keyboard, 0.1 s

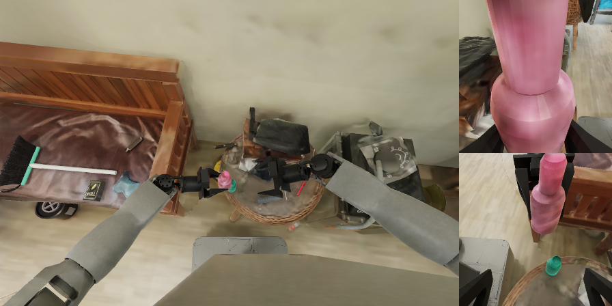R 106 751 195, -82 57 -5, -6 -1 100, 84. L -18 811 202, 95 29 11, 11 0 -99, 50. Base. Head 0 68. Camera 1115, 0 93 37, 100 0 0

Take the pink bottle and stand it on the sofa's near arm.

R> d9 f8 s1 q2 l2 z2 L> a11 r1 w6 q3 x13
